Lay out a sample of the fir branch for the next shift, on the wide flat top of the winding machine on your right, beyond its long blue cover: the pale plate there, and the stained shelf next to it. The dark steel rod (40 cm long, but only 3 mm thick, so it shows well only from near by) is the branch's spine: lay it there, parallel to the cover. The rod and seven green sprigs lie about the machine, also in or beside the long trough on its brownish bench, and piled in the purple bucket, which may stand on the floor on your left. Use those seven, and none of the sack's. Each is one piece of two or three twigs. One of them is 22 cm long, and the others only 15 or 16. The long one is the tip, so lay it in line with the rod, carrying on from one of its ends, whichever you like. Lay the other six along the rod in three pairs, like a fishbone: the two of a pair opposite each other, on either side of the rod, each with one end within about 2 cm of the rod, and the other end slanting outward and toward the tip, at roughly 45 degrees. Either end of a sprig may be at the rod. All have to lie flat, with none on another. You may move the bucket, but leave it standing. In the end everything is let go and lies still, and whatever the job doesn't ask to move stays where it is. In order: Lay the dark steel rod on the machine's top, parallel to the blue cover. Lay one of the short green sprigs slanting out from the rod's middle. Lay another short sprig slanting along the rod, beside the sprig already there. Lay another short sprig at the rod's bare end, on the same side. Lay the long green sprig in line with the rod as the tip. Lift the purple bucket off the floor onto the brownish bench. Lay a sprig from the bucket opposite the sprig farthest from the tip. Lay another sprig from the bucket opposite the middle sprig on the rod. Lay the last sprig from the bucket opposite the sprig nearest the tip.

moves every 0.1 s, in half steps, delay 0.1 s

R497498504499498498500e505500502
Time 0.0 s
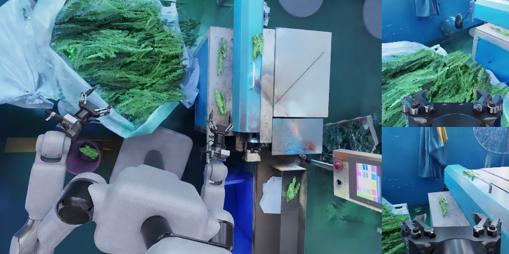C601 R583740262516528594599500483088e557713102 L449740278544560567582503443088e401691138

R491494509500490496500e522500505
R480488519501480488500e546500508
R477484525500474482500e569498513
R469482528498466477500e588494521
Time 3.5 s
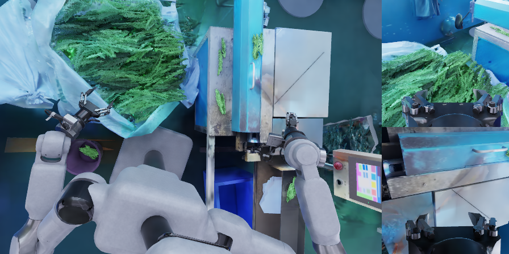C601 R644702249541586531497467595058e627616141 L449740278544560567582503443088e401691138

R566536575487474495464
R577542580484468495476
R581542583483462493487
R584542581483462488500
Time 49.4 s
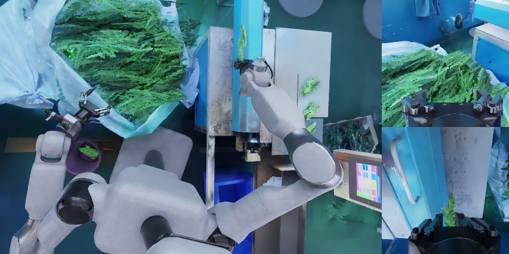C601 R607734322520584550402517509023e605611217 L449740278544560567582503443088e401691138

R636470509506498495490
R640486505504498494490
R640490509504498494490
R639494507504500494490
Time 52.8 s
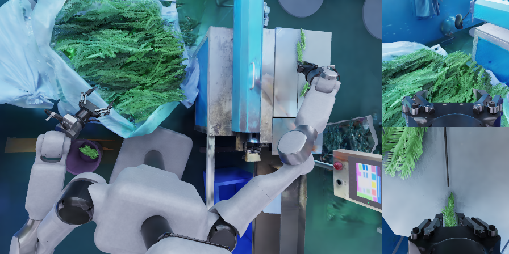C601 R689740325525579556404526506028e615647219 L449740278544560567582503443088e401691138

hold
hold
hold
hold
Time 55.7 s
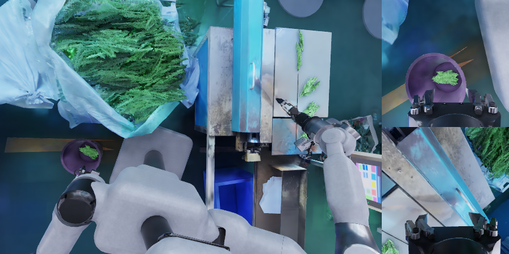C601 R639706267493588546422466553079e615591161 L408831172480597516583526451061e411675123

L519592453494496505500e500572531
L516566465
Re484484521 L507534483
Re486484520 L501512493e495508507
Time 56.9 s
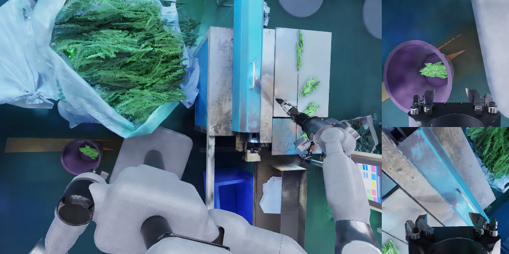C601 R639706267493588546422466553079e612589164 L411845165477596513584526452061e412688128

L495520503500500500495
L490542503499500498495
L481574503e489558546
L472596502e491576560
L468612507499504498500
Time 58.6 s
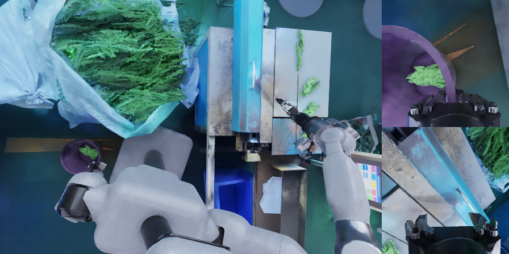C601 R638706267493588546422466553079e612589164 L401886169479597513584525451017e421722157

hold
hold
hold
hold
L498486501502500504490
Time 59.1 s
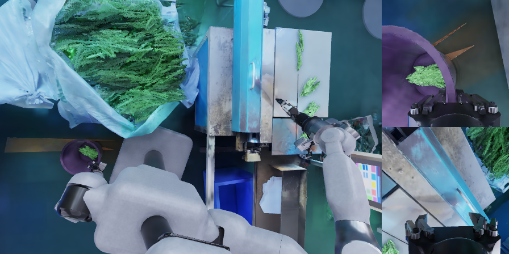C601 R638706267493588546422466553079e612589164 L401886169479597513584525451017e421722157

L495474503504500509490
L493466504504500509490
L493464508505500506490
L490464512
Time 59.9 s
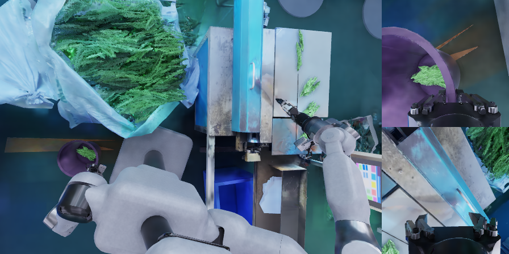C601 R638706267493588546422466553079e612589164 L399876169474595516583530453017e415714149

L497500508
L493498508
L493498508
L494498505
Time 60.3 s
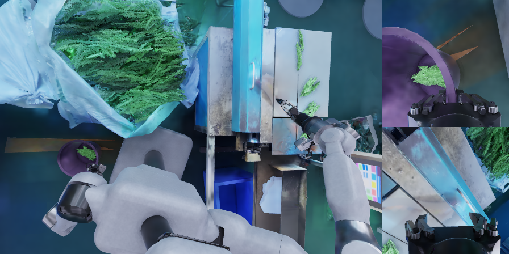C601 R638706267493588546422466553079e612589164 L399876169474595516582530452017e414714149

hold
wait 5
L493478504
L485456505499500503490
L471426514
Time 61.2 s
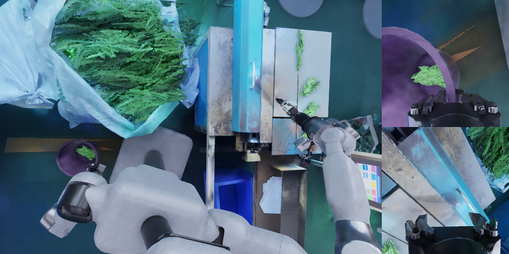C601 R638706267493588546422466553079e612589164 L398873170473595516582531452017e411711148

L465408519500502500490
L451388531502506499490
L442378535501506497490
L435372536501506497490
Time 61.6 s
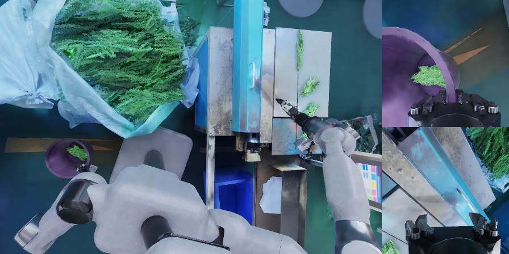C601 R638706267493588546422466553079e612589164 L389854174473595516581532450017e399694143

L434370537502506499490
L434370534500506500490
L434370530
L436366529
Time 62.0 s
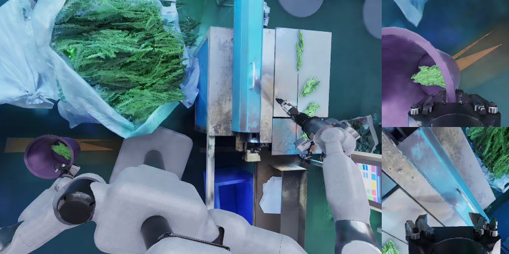C601 R638706267493588546422466553079e612589164 L375828181474595517579531448017e385669144

L437364526
L442362526502498499490
L443360524500496500490e515368495
L446358522500496500490e540376476
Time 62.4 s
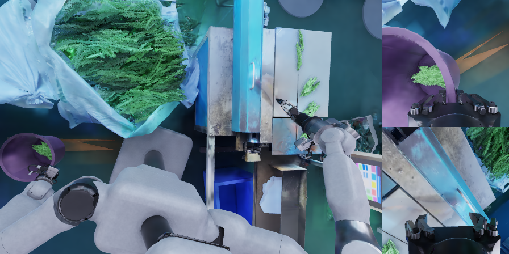C601 R638706267493588546422466553079e612589164 L362801186474595516580531449017e381642147

L445356525501494502490
L448352526502492504490
L453352527501494502490e618460391
L456350533504494503490e620486395
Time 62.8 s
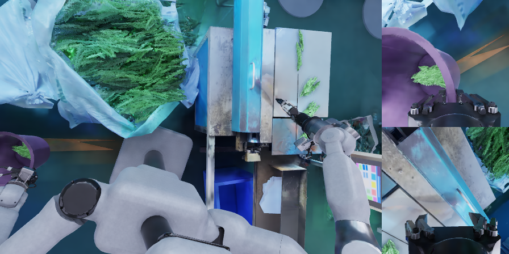C601 R638706267493588546422466553079e612589164 L354773190475596514582529451017e392622140

L454348543507496505490
L466348552504502505490
L474350551e556504464
L488364566503514505490e536510473
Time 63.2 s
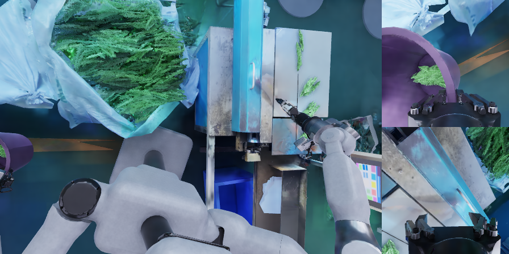C601 R638706267493588546422466553079e612589164 L348744197475596514583529453017e409619126

L502376581504522505490
L528406598504534503490
L541426607502542504490e473518509
L559456616501550502490e452536515
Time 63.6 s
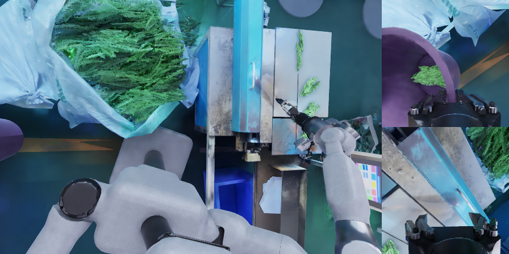C601 R638706267493588546422466553079e612589164 L351723213476595519573531439017e411619125

L563472625503552501490
L571490621500554500490
L572498616501554502490e419552549
L575506612501552502490e414572556
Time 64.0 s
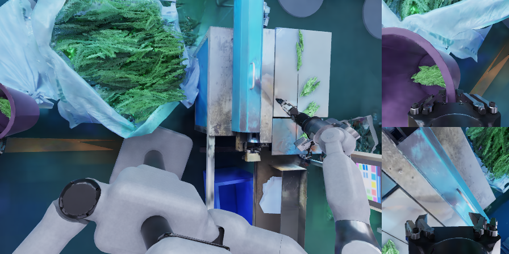C601 R638706267493588546422466553079e612589164 L367719240486595526542530414017e396625134

L580508621504550498490
L586510616502550499490
L587512609500548500490e420558600
L591512604501546502490e425572606
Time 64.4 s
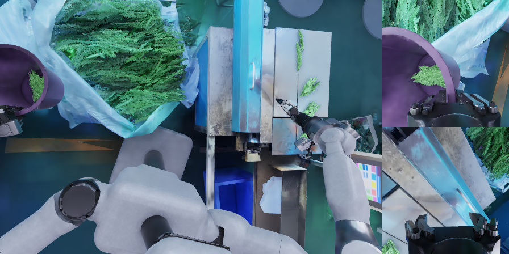C601 R638706267493588546422466553079e612589164 L383722260496595530514530406017e382634148

L600508609504544498490
L608508598502542499490
L610510589500542500490e458540632
L616506581500542500490e469542633
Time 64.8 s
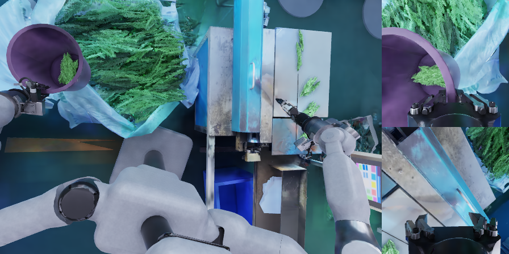C601 R638706267493588546422466553079e612589164 L404724280506595530484531406017e369643173

L621502579502540499490
L628502566503542501490
L629504555501544502490
L634502537500546500490
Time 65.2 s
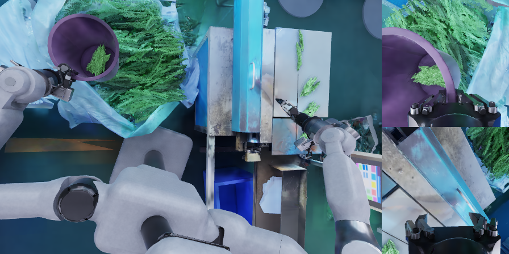C601 R638706267493588546422466553079e612589164 L430726294514595527457531415017e366648200

L634502523500548500490
L631500500500552500490
L631498485501554502490
L631494472503550501490
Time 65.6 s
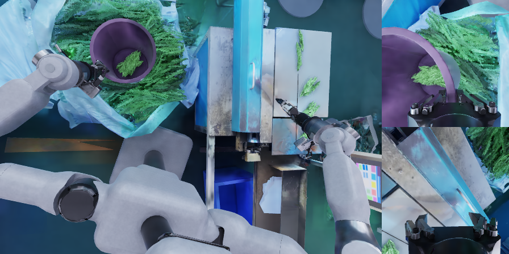C601 R638706267493588546422466553079e612589164 L458727296523595520430531435017e371649224

L635488467502548499490
L639484470502544499490
L642480475502540499490e575478612
L642480481502534499490e591470613
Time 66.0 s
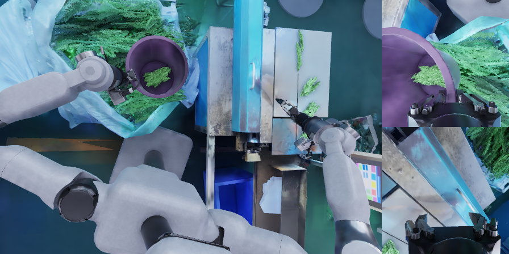C601 R638706267493588546422466553079e612589164 L490726288529595510412531465017e385649248

L640480491503530501490
L644482494503526501490
L648482497502524499490
L646486502502522499490
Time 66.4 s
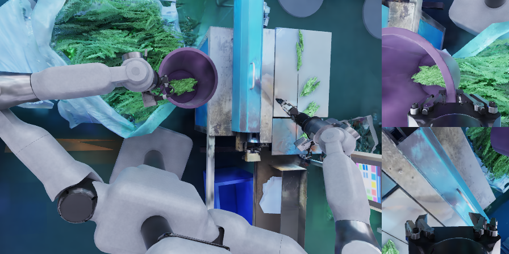C601 R638706267493588546422466553079e612589164 L516724284530595505407531481017e404645266

L645490505502518499490e637472562
L626498503502514499490e622472545
L606502508503510501490
L576508510
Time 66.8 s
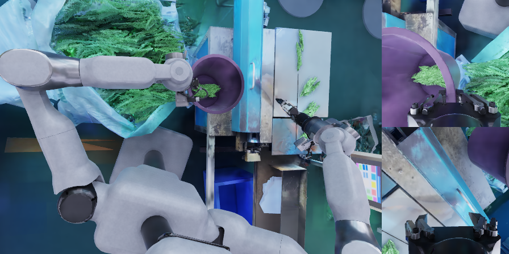C601 R638706267493588546422466553079e612589164 L544724283531595501405531493017e429642279

L558508505
L528504506
L508498507
L500496509
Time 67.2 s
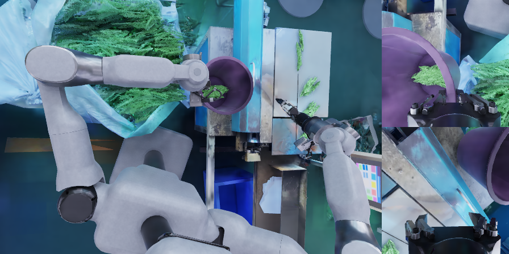C601 R638706267493588546422466553079e612589164 L554725283530595501405530495017e440642281

L499496507
L499496507
L499496507
L499496507
L498496505
L499496503
hold
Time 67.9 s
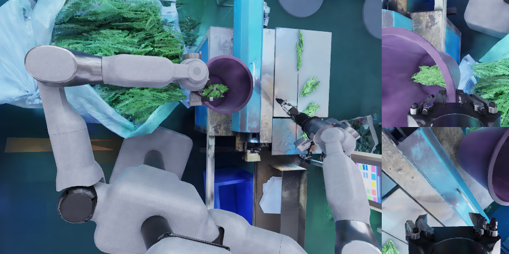C601 R638706267493588546422466553079e612589164 L553725284531595501405531494017e440642281

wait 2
L513506500
L529516499
L530528498
L523536498
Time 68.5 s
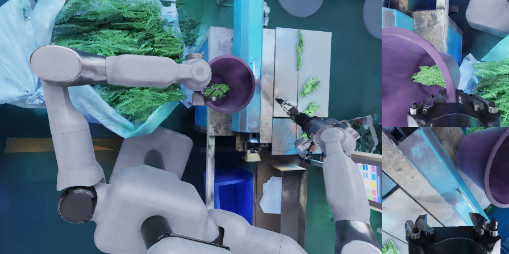C601 R638706267493588546422466553079e612589164 L557727284531595502405531495017e443643282

L508534498
L503526496
L501516497
L502508499
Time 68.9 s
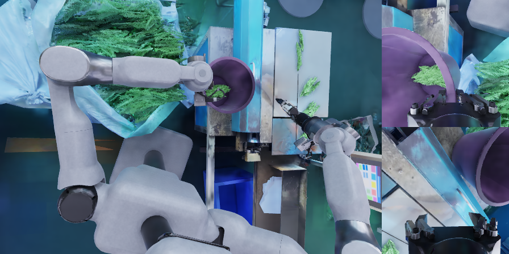C601 R638706267493588546422466553079e612589164 L558731284531595502405531495017e445645282

L502504499
L501504497
L503504496
L503504496
L501504497
hold
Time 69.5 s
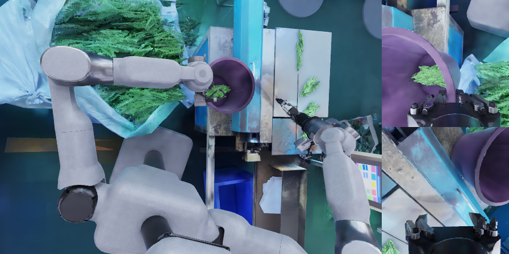C601 R638706267493588546422466553079e612589164 L559732284531595501405531495017e446645282

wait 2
L500502500500500500534
L500502500500500500534
L497502499500500500528
L497502499500500500510
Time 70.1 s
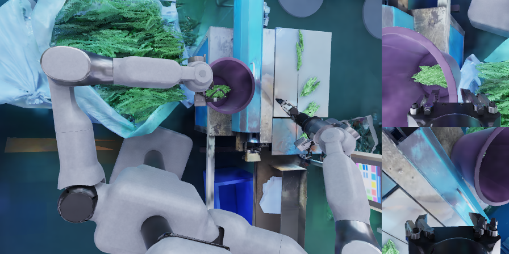C601 R638706267493588546422466553079e612589164 L559732284531595502405531495043e446645282

hold
hold
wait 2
L491478500
L484456499
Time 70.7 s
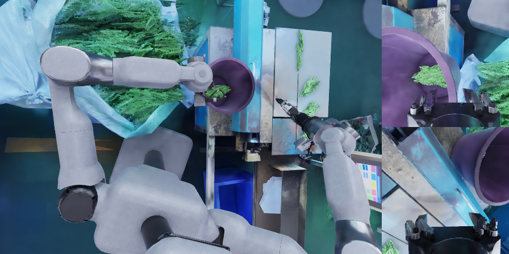C601 R638706267493588546422466553079e612589164 L559732284531595501405531494049e445645282

L476416501
L468392498
L449398500502502495500
L431418500502502490500e405456471
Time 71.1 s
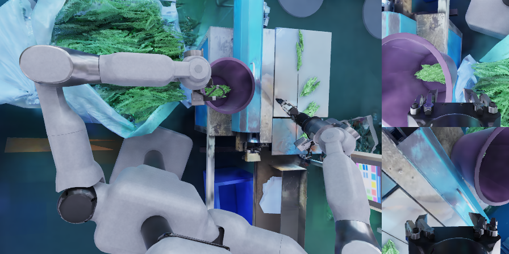C601 R638706267493588546422466553079e612589164 L552716284532595501405532494049e436639280

L395458500500502487500e366480454
L376484501503502483500
L358506496501500484500
L360510491500500482500
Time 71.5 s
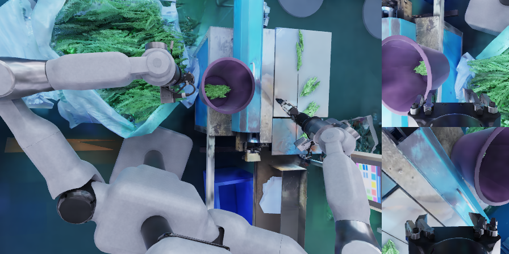C601 R638706267493588546422466553079e612589164 L531707285542591502409542495049e410637269

L365510493501500484500
L370510494499500485500
L400506496499500489500
L426506499
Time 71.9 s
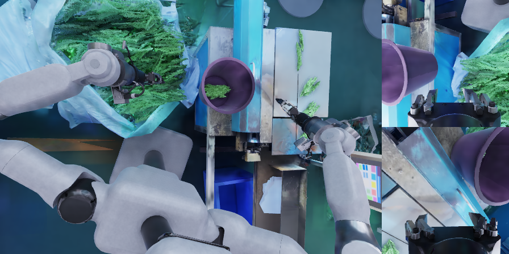C601 R638706267493588546422466553079e612589164 L502709285552585503415553495049e382644246

L467502496
L490502498
L498502496
hold
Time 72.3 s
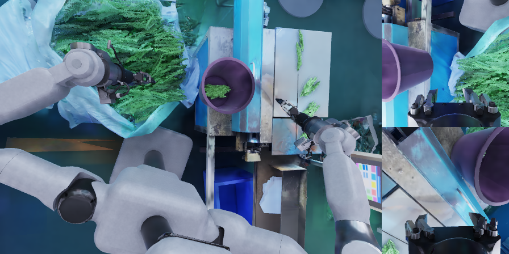C601 R638706267493588546422466553079e612588164 L498709285553585503415553495049e378646239

hold
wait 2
R489502510493512499500
R478506520487524497500
R466510526478540495500
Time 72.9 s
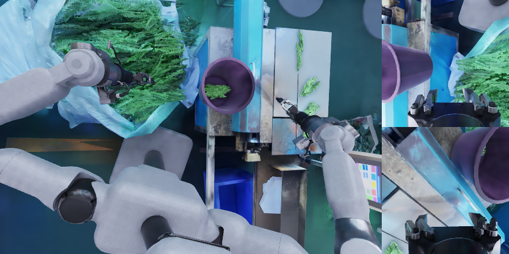C601 R638706268497590544426468560079e609586169 L498709284553585503415553495049e378646239

R462516523470554497500
R458514527467556501500
R467512527468560502500
R471508532471560505500
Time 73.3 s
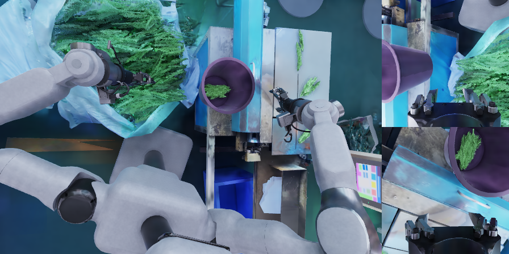C601 R629709272510597522457484589079e594580190 L498709284553585503415553495049e378646239

R469506533473558509500e490538576
R476506532482544509500e517540548
R475504535491530509500
R489500519495514504500
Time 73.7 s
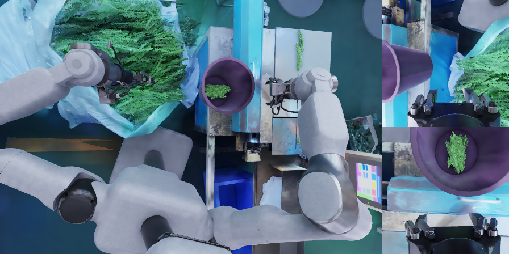C601 R622711277507600501494500600079e590585206 L498709284553585503415553495049e378646239

R501498511
R504498503
hold
hold
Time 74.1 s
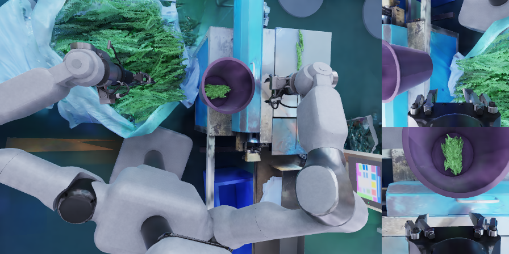C601 R621710279506600499497501600079e589587208 L498709284553585503415553495049e378646239

R475500508
R449502514
R413518523
R399532525e496510515
R406568522e515530526
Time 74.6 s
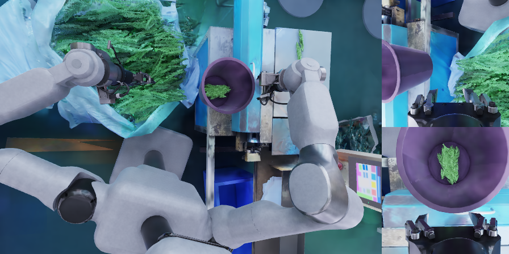C601 R610712283507600500498500600079e586587211 L498709284553585503415553495049e378646239

R420596515
R449618505
R470624502e532574547
R489602496e545568529
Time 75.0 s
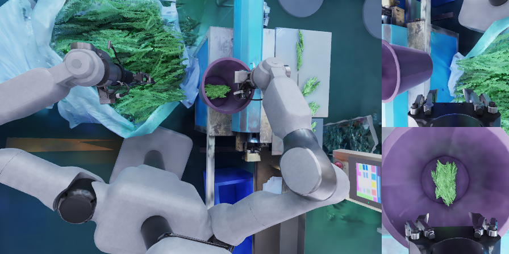C601 R597732286507600500497500600079e587595219 L498709284553585503415553495049e378646239

R493574499
R498532505
R501508502
R500498504
